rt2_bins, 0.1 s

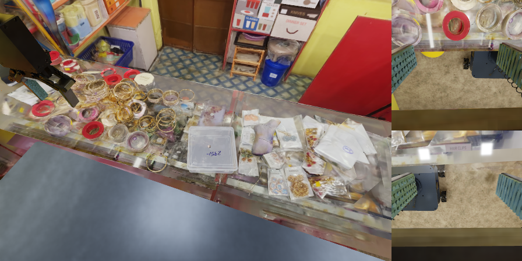R 313 -456 182, -1 3 -100, -1 -100 -3, 84. L 310 457 186, -2 -3 -100, 6 -100 3, 84. Base. Head 19 57. Camera 109 19 556, 52 17 -84, 32 -95 1

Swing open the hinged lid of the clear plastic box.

0 128 128 128 128 128 128 0 130 125 127 128 128 133 0 128 128 128 128 128
